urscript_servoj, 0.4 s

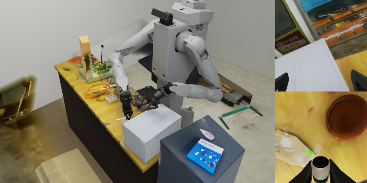R joints -54 -22 84 91 29 -2 79, 475 81 71, -6 9 -99, 41 91 6, 25. L joints -26 18 1 -139 -3 46 3, 449 249 270, 92 -1 -39, -14 -94 -31, 89. Camera 1233 1320 1300, -46 -68 -56, -83 56 0
servoj([-0.9357, -0.3918, 1.4577, 1.5844, 0.5087, -0.0297, 1.3828]) # right
rq_move(185) # right
servoj([-0.4497, 0.3077, 0.0203, -2.4294, -0.0573, 0.8020, 0.0482]) # left
rq_move(2) # left

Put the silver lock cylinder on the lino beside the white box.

servoj([-0.9423, -0.3507, 1.4104, 1.4350, 0.4916, -0.1561, 1.3863]) # right
rq_move(255) # right
